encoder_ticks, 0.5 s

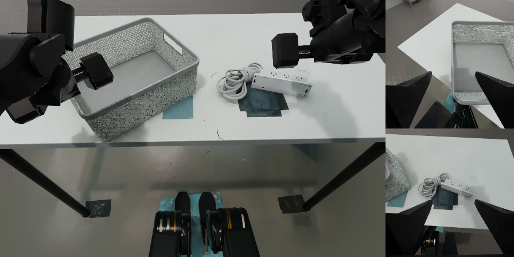R joints 3 105 109 -58 -1 -1, 470 -224 189, 59 4 -80, 7 -100 0, 86. L joints -3 90 85 -50 -24 -32, 402 295 163, 54 37 -75, 58 -81 2, 86. Camera 44 26 524, 58 0 -81, -1 -100 0
2081,3242,3290,1391,2039,2035,86,2010,3076,3010,1484,1780,1687,86

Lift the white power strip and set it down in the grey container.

2093,3364,3356,1404,2031,2029,86,2010,3076,3011,1484,1780,1687,86
